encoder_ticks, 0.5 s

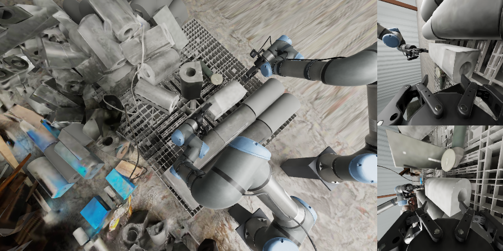R joints -99 -148 -84 -53 146 -19, 660 -268 161, -2 84 -55, 1 -55 -84, 87. L joints -77 -146 -104 -22 27 181, 654 22 165, 19 -87 -46, -10 45 -89, 88. Camera 458 331 1204, 17 -14 -97, -61 -79 1
920,366,1088,1441,3708,1828,87,1173,392,863,1792,2361,4108,88

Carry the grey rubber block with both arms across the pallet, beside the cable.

922,357,1091,1447,3709,1830,88,1173,383,865,1800,2361,4107,88
